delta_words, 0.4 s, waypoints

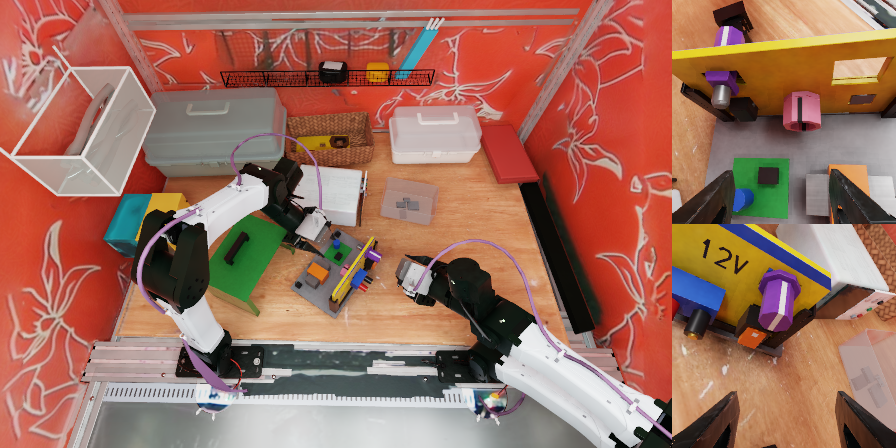R 148 729 311, -59 48 66, 40 -54 74, 51. L -40 717 365, 68 67 -30, -52 15 -84, 48. Camera 845, -2 86 51, 100 2 0

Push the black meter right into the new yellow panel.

R right 48 down 26 near 9 tipnear 21 ccw 4 tipleft 6 open 1 L left 68 up 1 away 116 tipnear 1 ccw 38 tipleft 7
